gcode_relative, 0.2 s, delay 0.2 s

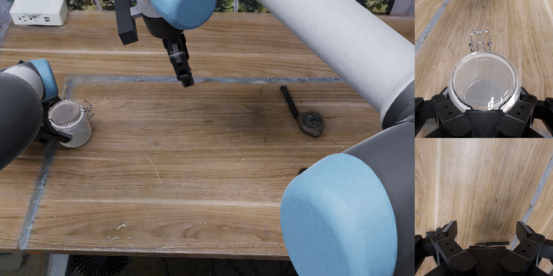R 582 187 242, 5 -20 -98, 98 21 0, 85. L 588 459 46, 10 -72 -69, -99 -13 0, 76. Camera -35 134 869, 58 1 -81, 1 -100 0

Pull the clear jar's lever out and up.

T1 G91 G1 X0.3 Y-0.6 Z0.1 A0.0 B0.0 C0.0 S85.0
T2 G91 G1 X-0.1 Y-0.6 Z1.1 A0.0 B0.0 C0.0 S85.0
